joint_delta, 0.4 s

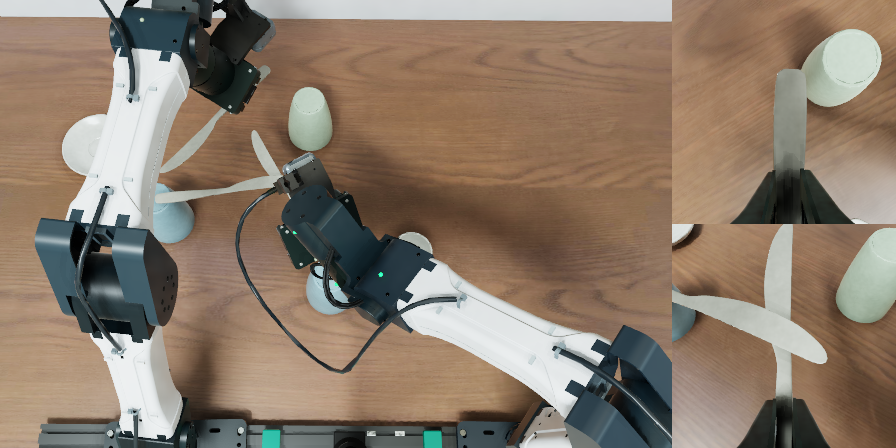R joints 53 93 62 -11 16 15, 313 77 167, 65 40 -65, 50 -86 -2, 10. L joints -7 120 118 -65 12 26, 485 163 196, 35 -25 -90, -57 -82 1, 13. Camera 28 35 899, 34 -1 -94, 0 -100 1

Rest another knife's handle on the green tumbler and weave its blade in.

R500500500500500500490 L471548506522458414487
